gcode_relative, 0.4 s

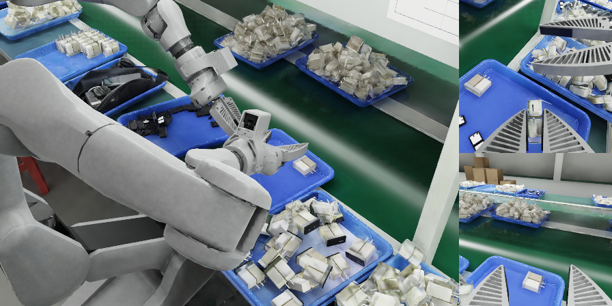R 565 -184 181, 89 25 -39, 29 -96 5, 83. L 528 -77 150, 14 -70 -70, -89 -40 22, 19. Camera -121 -813 910, 49 59 -64, 77 -64 -1

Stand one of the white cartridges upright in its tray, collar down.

T1 G91 G1 X18.8 Y0.8 Z-15.2 A-0.5 B7.0 C-3.8 S83.7
T2 G91 G1 X-31.5 Y-7.6 Z-33.3 A4.3 B-5.7 C-0.3 S14.0
